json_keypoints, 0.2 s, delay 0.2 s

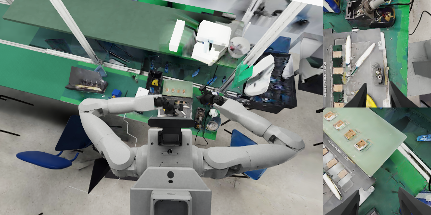R 485 -251 223, 51 43 -75, 64 -76 0, 50. L 359 -63 235, -4 -54 -84, -98 18 -7, 28. Camera 8 28 1436, 30 1 -95, 1 -100 -1
{"right": {"points": [424.2, -302.3, 313.1, 462.6, -224.2, 223.4, 507.8, -277.8, 223.4]}, "left": {"points": [363.9, 1.7, 336.8, 335.7, -58.3, 233.8, 382.9, -66.8, 237.1]}}

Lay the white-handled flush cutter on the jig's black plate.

{"done": true}
